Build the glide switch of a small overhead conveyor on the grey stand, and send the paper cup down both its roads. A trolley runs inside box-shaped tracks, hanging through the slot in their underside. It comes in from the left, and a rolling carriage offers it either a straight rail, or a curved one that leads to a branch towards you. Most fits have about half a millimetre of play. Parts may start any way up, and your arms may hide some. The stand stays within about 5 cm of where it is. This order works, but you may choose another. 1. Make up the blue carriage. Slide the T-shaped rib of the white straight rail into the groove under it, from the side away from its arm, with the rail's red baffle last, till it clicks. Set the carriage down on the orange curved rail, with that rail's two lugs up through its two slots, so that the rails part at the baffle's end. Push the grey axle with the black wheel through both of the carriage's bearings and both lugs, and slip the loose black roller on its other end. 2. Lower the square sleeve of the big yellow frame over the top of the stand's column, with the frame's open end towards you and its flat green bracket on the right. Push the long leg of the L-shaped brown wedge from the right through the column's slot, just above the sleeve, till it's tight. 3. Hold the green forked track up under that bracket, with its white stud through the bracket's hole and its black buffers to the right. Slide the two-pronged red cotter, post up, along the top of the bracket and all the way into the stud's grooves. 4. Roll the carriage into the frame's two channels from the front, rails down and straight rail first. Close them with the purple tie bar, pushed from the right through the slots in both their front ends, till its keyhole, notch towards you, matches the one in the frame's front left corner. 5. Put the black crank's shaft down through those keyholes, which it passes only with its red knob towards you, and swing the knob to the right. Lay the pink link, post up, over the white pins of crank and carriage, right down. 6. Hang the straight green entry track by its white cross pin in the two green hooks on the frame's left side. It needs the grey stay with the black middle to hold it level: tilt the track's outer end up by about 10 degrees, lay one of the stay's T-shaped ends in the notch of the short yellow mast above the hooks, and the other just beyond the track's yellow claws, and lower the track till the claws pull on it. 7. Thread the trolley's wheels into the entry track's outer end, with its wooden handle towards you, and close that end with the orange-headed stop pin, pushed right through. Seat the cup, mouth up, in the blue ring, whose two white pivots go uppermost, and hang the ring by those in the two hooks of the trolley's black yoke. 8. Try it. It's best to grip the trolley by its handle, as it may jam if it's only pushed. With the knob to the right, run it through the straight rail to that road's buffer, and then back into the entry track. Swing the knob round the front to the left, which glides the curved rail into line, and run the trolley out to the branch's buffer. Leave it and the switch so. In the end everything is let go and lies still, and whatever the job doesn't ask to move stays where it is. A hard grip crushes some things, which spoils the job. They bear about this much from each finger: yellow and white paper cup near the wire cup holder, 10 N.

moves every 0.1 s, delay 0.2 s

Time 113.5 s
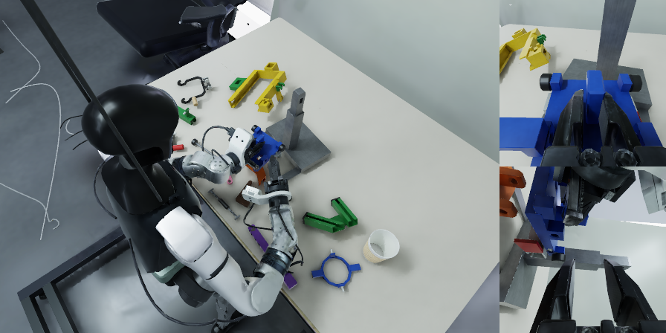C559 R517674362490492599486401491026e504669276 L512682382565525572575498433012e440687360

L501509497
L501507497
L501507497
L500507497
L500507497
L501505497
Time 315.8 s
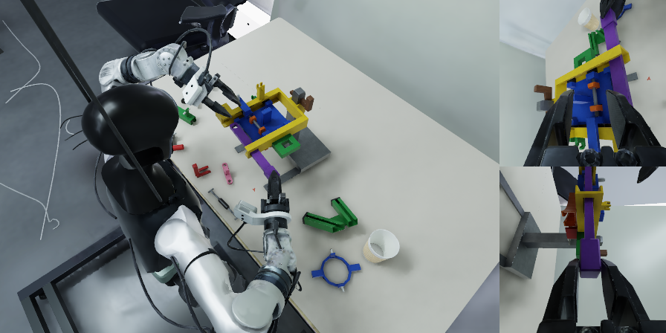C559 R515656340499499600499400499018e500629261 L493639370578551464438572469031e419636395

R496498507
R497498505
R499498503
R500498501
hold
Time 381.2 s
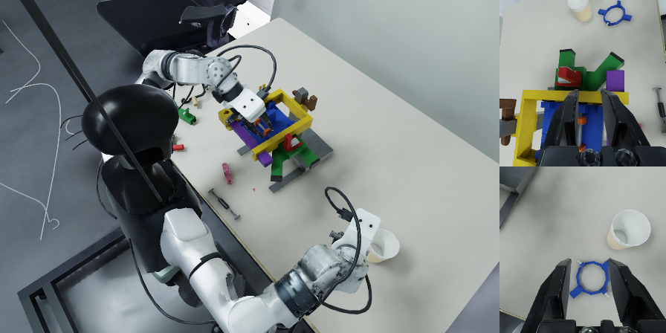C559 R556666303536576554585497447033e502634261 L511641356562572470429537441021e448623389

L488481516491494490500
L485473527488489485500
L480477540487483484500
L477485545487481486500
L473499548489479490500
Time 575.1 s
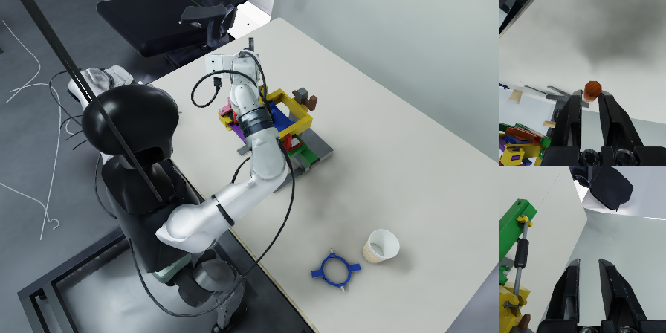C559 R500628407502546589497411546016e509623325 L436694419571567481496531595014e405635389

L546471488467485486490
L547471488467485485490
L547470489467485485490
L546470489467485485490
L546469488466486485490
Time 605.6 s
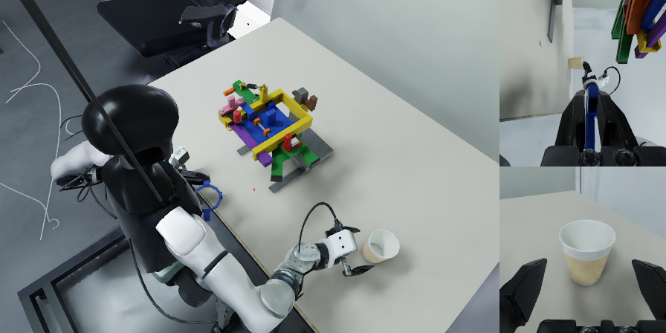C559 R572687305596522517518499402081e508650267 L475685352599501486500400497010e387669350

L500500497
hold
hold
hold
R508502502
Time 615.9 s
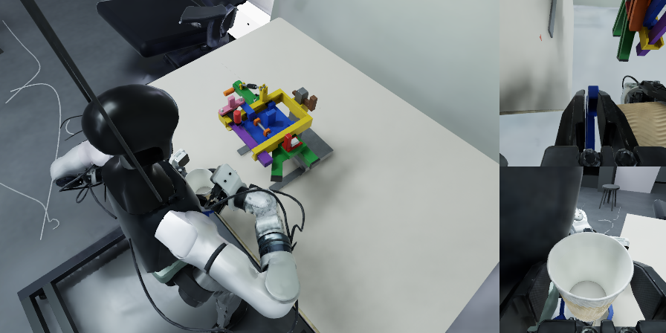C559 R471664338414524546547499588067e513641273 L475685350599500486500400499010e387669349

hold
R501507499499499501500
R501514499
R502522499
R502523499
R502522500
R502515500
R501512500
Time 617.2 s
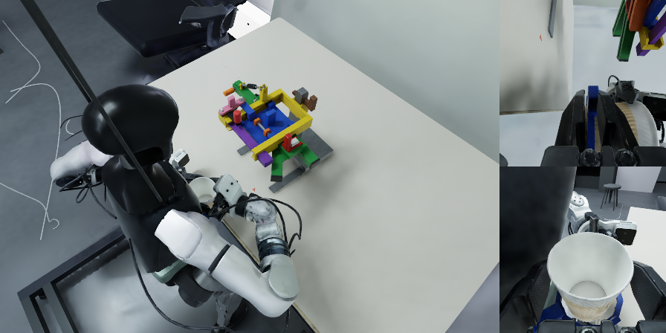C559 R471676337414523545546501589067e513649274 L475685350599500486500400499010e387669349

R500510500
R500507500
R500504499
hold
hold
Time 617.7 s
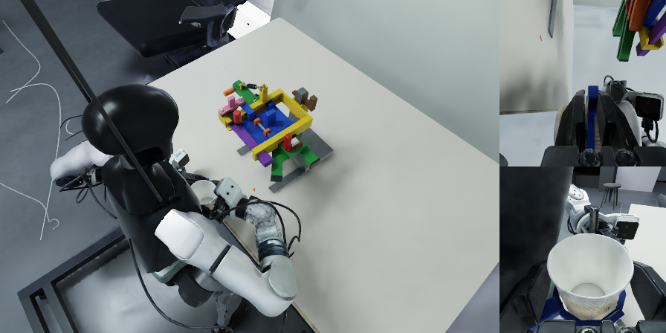C559 R471679338414523545547501588067e513651275 L475685350599500486500400499010e387669349

hold
R500504499500499499500
R501507499
R501508500500499499500
R501508500
R501508499500498498500
R500500500500500500500
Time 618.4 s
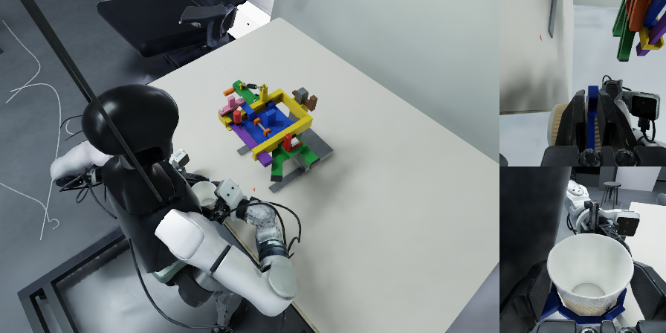C559 R471680338414523545546499589067e513652275 L475685350599501486500400499010e387669349

R500500500
hold
hold
hold
L500497500
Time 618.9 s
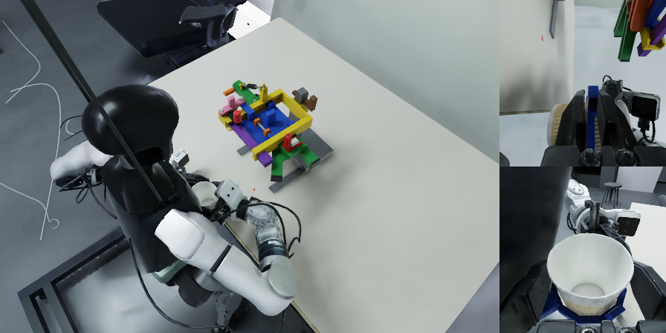C559 R471681338414523545546499589067e513652275 L475686350599501486501400499010e387669349

L500494500500499500492
L500494500
L500500500
L500500500500500500492
hold
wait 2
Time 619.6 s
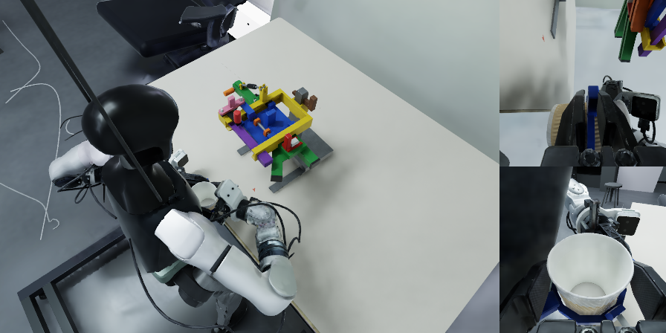C559 R471681337413523544546500589067e513652275 L474686350599502487502400499010e387669349

R500501500500500500516
R500501500500500500516
R500500500501500500509
hold
hold
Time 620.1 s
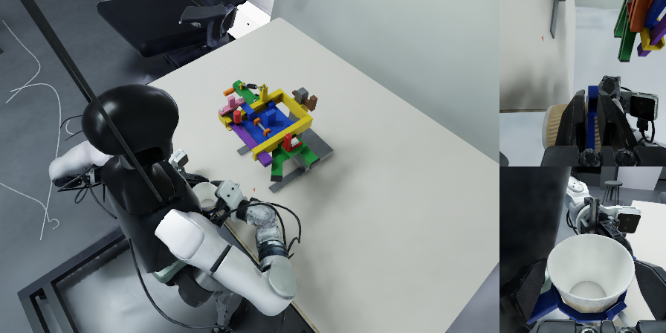C559 R471681337414524544546500589081e513652275 L474685350599502487501400499010e387669349

hold
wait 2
R501500499
R503500498
R506500497
R509499496
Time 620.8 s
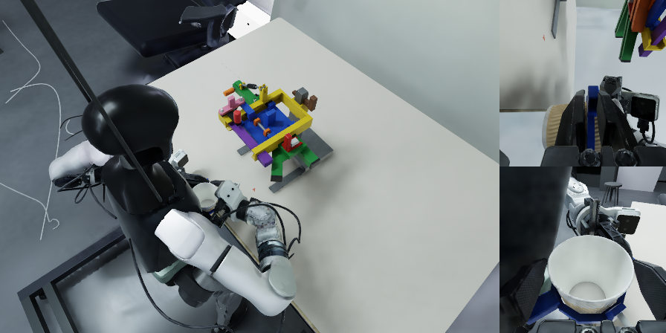C559 R471681337414523545546500589081e513652275 L474686350599502487502400499010e387669349

R510498495
R511498496
R511498496
R512498496
R513498497
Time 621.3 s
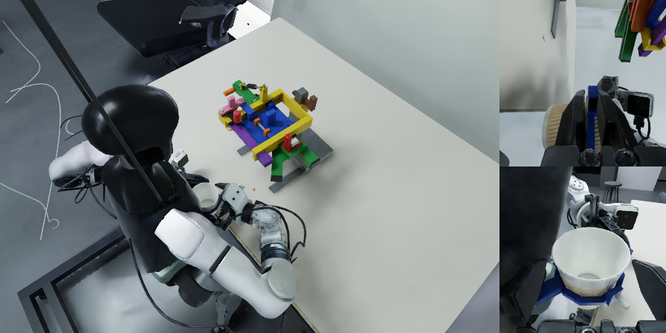C559 R475682335414523545546500589081e512651274 L474686350599502487502400499010e387669349

R513497498
R514497498
R515496498
R515496498
R515496498
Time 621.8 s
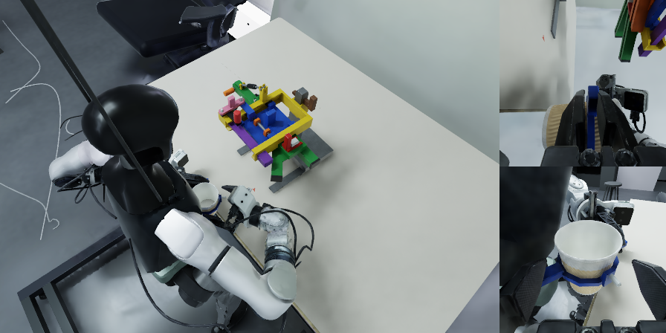C559 R480681333413523544546501589081e512650273 L474686350599502487502400499010e387669349

R515496498500503499500
R515496498499505499500
R515495497498507499500
R514495497498507499500
R515495497498509499500
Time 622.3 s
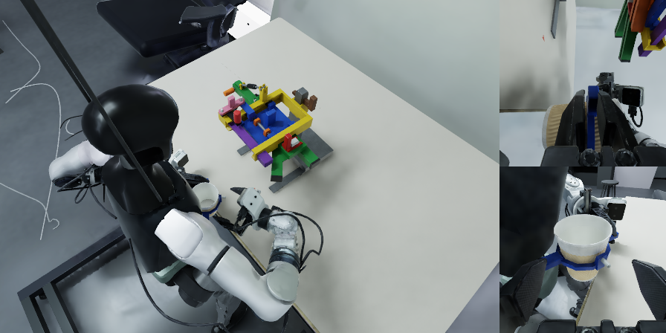C559 R485681332416524548550502587081e512647272 L474686350599502487502400499010e387669349

R516495497497510499500
R520493496496512498500
R523492495496514498500
R534490490493521497500
R544488487490527496500
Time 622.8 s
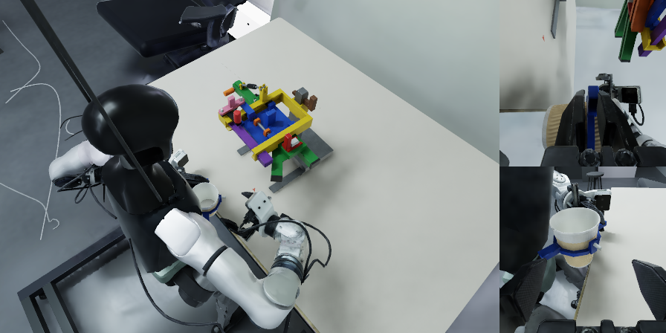C559 R492679329424530558562507578081e509640269 L474686350599502487502400499010e387669349

R549487486489530495500
R547487487491529496500
R550488484490531496500
R555488482488534496500
R559488479486537496500
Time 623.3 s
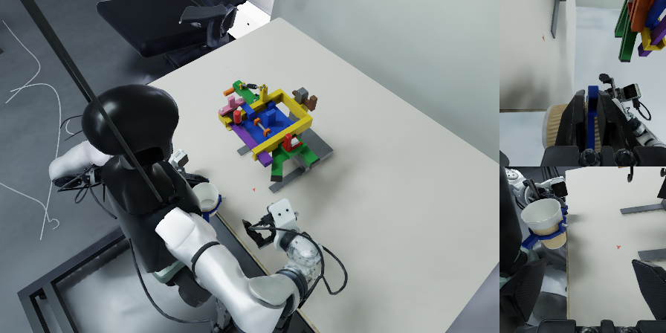C559 R510675322454545576588512546081e504626267 L474686350599502487502400499010e387669349

R561488477485538496500
R562488475485539495500
R562487475485539495500
R562485474485538494500
R562485474485538494500e498501498
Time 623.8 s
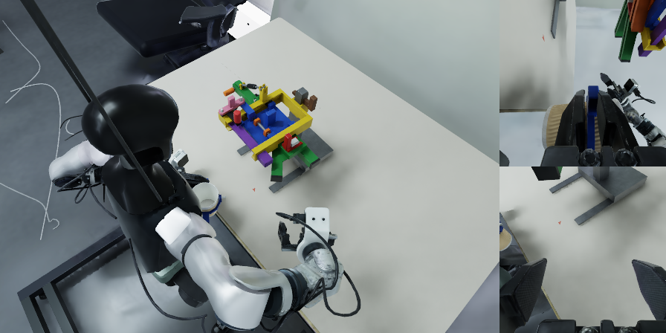C559 R535671313500565576599511491081e499616268 L474686350599502487502400499010e387669349

R552486477487532495500e502506496
R541489479489526496500
R525493484492516498500
R514492492497507497500
R508493496499503497500
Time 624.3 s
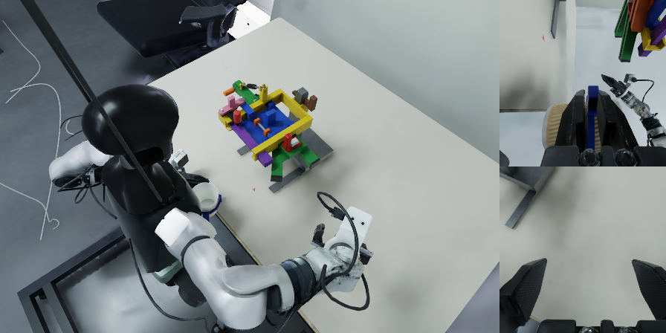C559 R553668305531576556587501450081e499616268 L474686350599502487502400499010e387669349

R506494497499502497500
R505494497499502497500
R505494497
R504495498
R503496499
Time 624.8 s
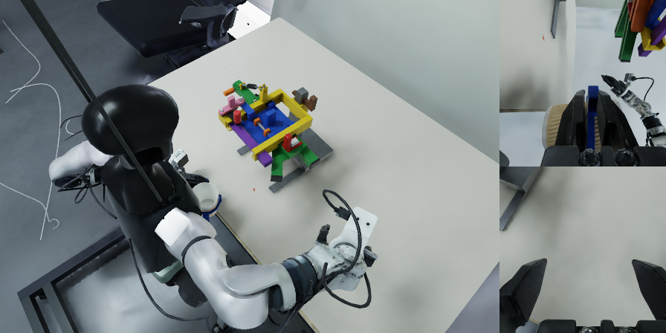C559 R554667305533577555586499449081e499617268 L474686350599502487502400499010e387669349

R501498499
hold
hold
L501498511502500497492
L503495521505501493492
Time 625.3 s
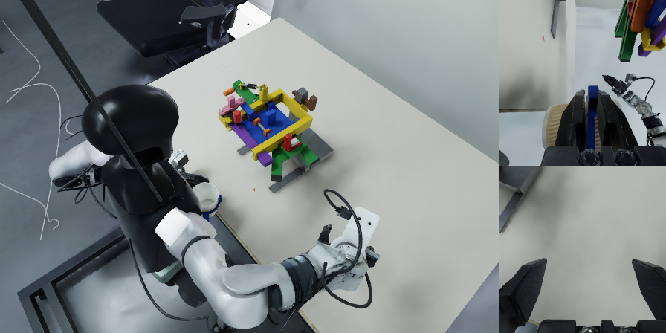C559 R555666304535576555585498448081e499616268 L474686350599502487502400499010e387669350

L503490536507500489492
L501490545507499489492
L499485551507497489492
L497483553507495489492e508504517
L493487556507493493492e506503512
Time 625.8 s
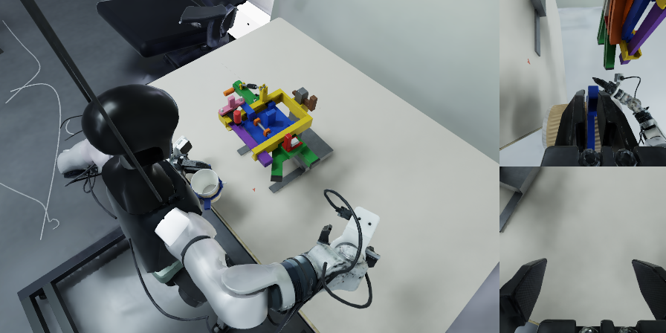C559 R555666304535576554585498448081e499616268 L476680362598488483486402490010e389670358

L490492558507491497492
L485502558507488505492
L482508559508485509492
L478509559508483511492e499499500
L476509560507482511492e501504497
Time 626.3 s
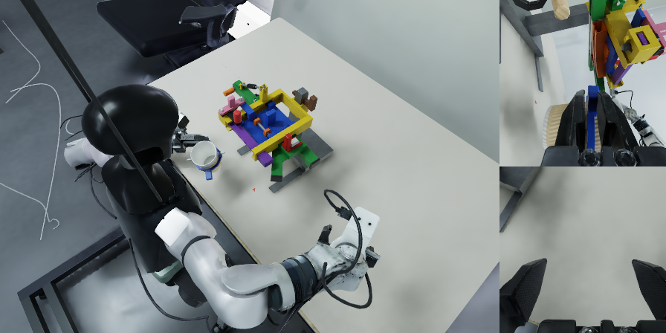C559 R555666304535576554585498448081e499616268 L472677383599487492486403478010e391670364

L475506559507480510492
L474503559507479509492
L476498561506477505492
L476494564505475502492e511514500
L478493564503473499492e518522499
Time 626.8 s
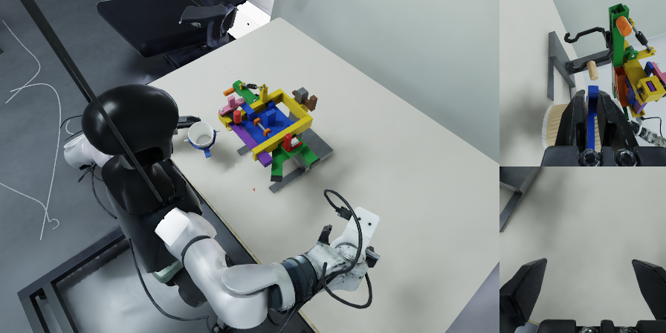C559 R555666304535576554585498448081e499616268 L463680404599500516505405469010e392670364

L478495562501472498492
L481500558497473497492
L484502558495473495492
L499508549490478493492e536522509
L512514542487483493492e544522510
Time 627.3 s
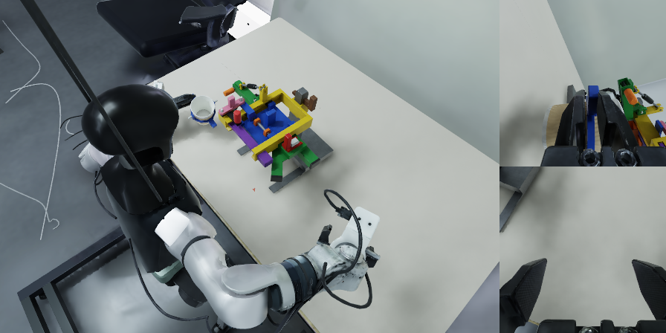C559 R555666304535576554585498448081e499616268 L459679428587496550512404473010e400678365

L528519522487494496492
L535520508489502499492
L543517493491509500492
L546514486492511500492e532506505
L547510481494513501492e532505504
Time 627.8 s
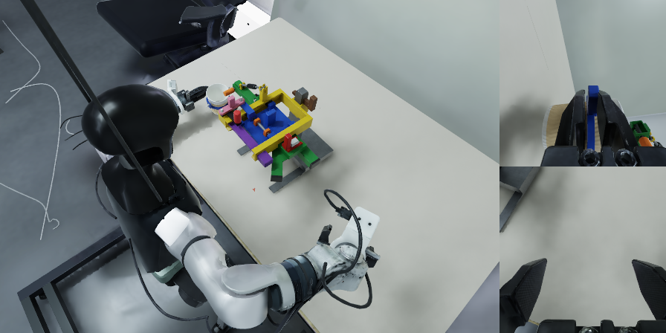C559 R555666304535576554585498448081e499616268 L472684435583498556505401489010e415684369

L546508480495515501492
L530504486498510502492
L522504486498506502492
L511501492e511503495
L507496497e509502497
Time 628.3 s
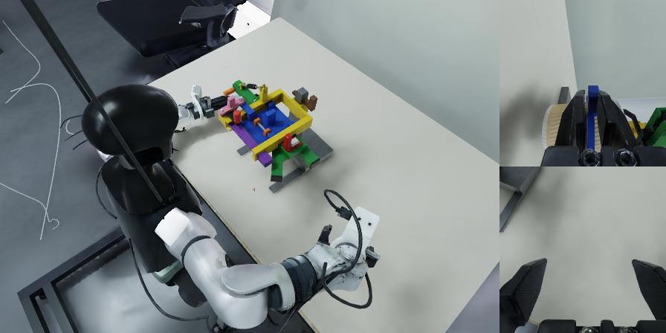C559 R555666304535576554585498448081e499616268 L488688427591503541505400496010e424685370

L503494501
L502492503
L503492502
L503492502
L502494502
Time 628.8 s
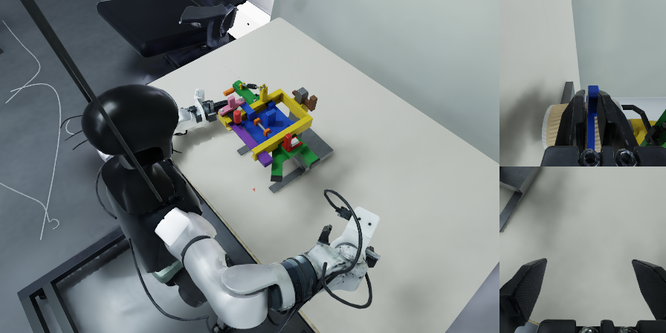C559 R555666304535576554585498448081e499616268 L490688426591504541506400496010e426686369

L501497501
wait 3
L501498499
L503498497500500499492
L505498494
L506500493
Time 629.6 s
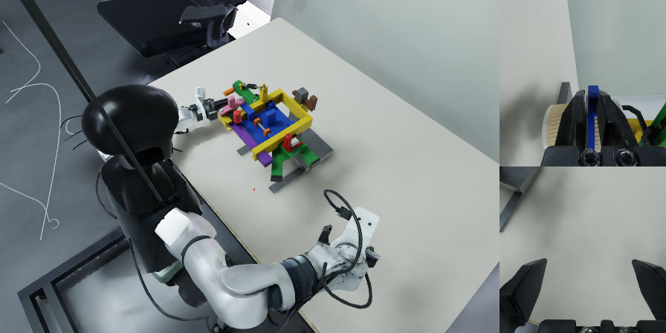C559 R555666304535576554585498448081e499616268 L490686426591502540505400495010e427686369

L506501492
L506503492
L506504491
L505504491e507504490
L504504492e507503492
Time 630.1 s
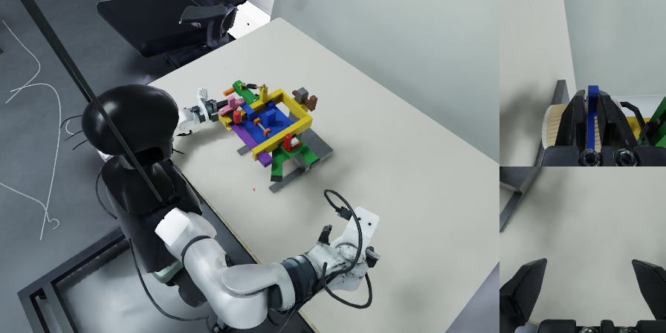C559 R555666304535576554585498448081e499616268 L493685423591501541503400494010e428687367

L501503496
hold
L501501498
L502501498
L502501498
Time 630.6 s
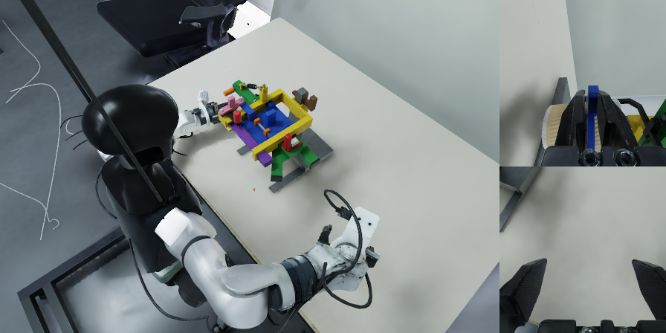C559 R555666304535576554585498448081e499616268 L493686422591502541504400495010e429688365

L501501498
L501501499
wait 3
L501503499
L502506498
L502509498
L501512498
L500515499
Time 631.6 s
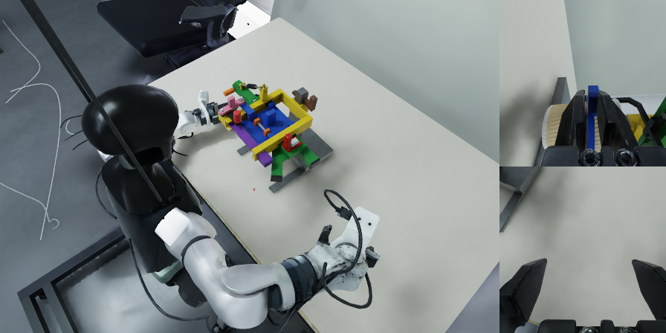C559 R555666304535576554585498448081e499616268 L494686422591500541503400493010e430688365

L500515500
L499513500
L499509500
L498506500
L498507501
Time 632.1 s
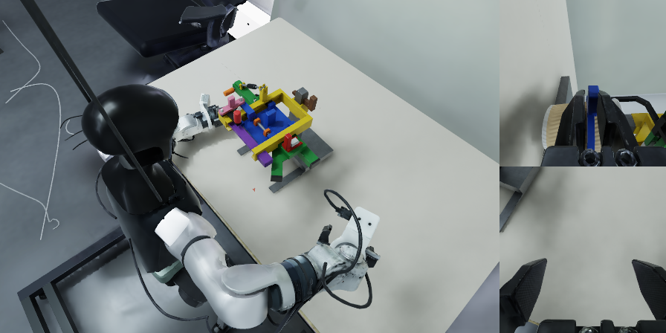C559 R555666304535576554585498448081e499616268 L494688421591500541503400494010e430688364

L498506501
L498506500
L499505500
L500504500
L500503500
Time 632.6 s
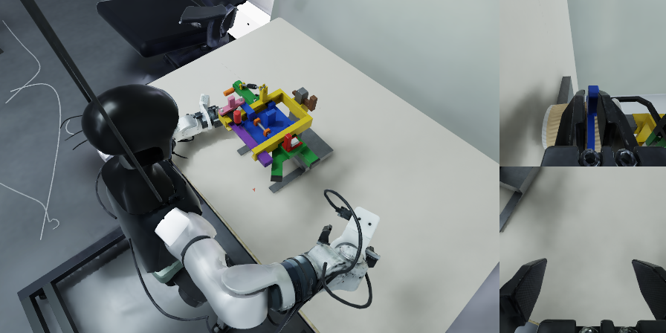C559 R555666304535576554585498448081e499616268 L494689421591501541503400494010e430688364

hold
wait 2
L500501500501500501522
L500501500501500501522
L500500500500500500516
hold
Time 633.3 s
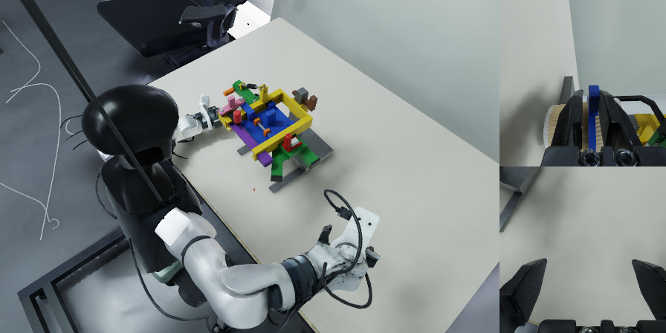C559 R555666304535576554585498448081e499616268 L494690421591502541505400494028e430688364

hold
hold
hold
hold
hold
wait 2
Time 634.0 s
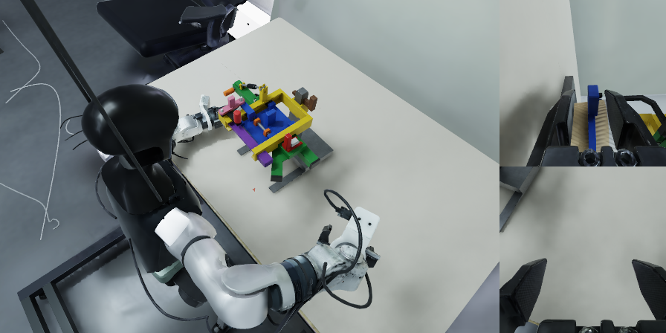C559 R555666304535576554585498448081e499617268 L494690421591502541504400494029e428688365

R494498513503496502495 L493498502
R489496525506492503495 L486497504
R478491542510487505495 L477492506503502502500
R471487551513483506495 L470485510506502504500
R463483554513480506495e507513496 L470482511515505512500
R460480552513479505495e509515496 L474482510522507518500
R454481545510478505495 L475485511527509523500
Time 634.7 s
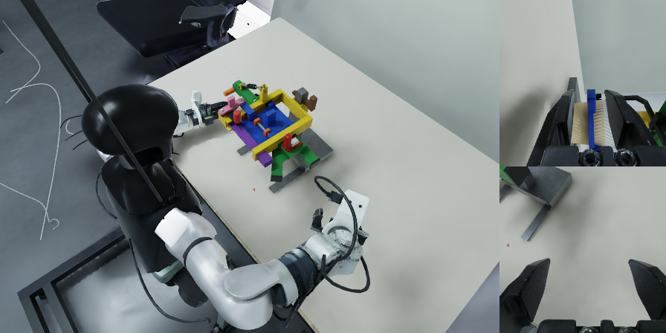C559 R547662320520569570593509464073e501619268 L484688424592506538512401488029e422685369

R452486537507479506495 L476488510528509524500
R448481534507477505495 L475489509527509525500
R446474534509475502495 L475490509527509525500
R443474528508474500495 L475489510527509525500
R441475525508473499495 L474487512528509525500
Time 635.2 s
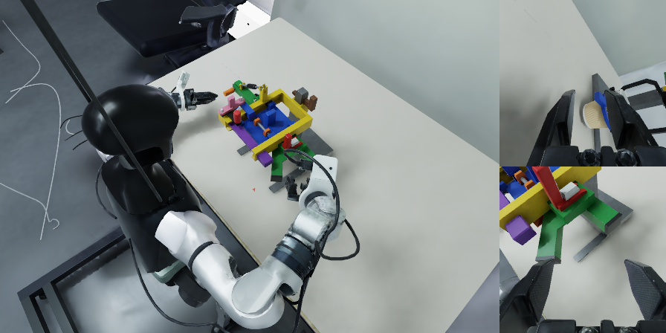C559 R528653338492558581599517498065e505624268 L473684429591527531540424449029e410676378

R443477524509474496495 L474487513528509525500
R447480526510475494495 L474486514529508525500
R461488532510482493495 L474485515530508524500
R473494538510487494495 L474483515530509524500
R481501540508491496495 L475482515531509523500
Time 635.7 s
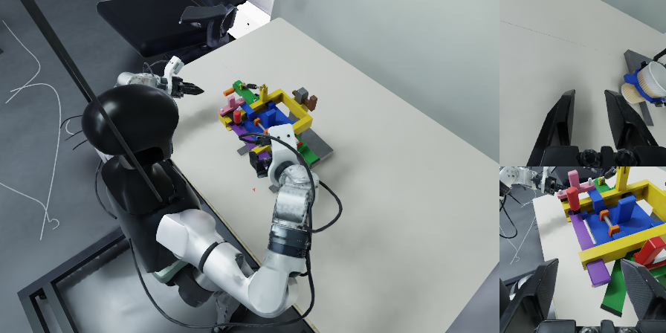C559 R505642350464547581593508537057e511630274 L461682433581549532551468420029e401663382

R483504541507492497495 L477482514531509522500
R486504533505494498495 L493484500534512511500
R487503526504496498495 L508483488538515502500
R493501514502498498495 L517487478539518496500
R496499507501499499495 L521482478541519495500
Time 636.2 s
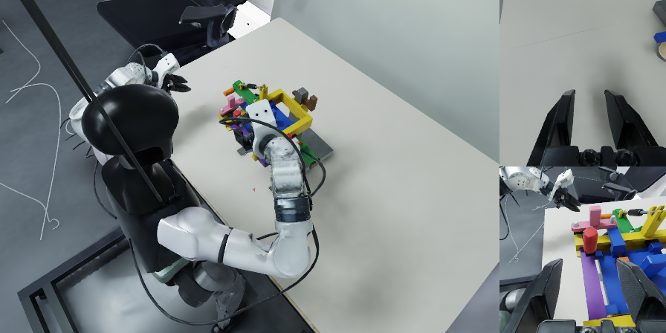C559 R497643366456540581588500548048e519637288 L455682432574555539538515409029e395658379

R498499502501499499495 L521485476541519496500
R496498501501498500495 L520490473540520497500
R496498501501498500495 L519493471539520497500
R496498501501498500495 L518495470538520498500
R497498501501499499495 L515499473537517498500
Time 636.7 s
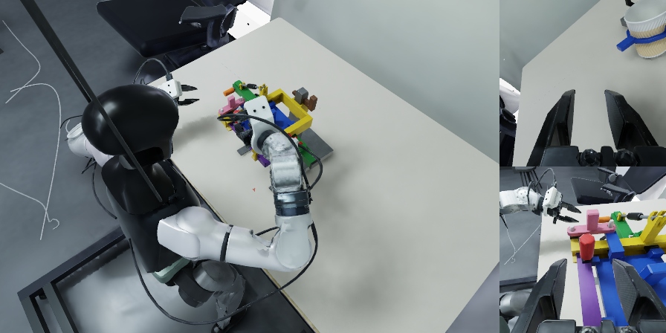C559 R497643368457540581588499548040e520637291 L464679421589526537515561422029e393667371

R498498500501499499495 L515500472537518498500
R498499500501499500495 L515503472536518498500
L514505471535518499500
L514506471534518499500
L514506471534518499500
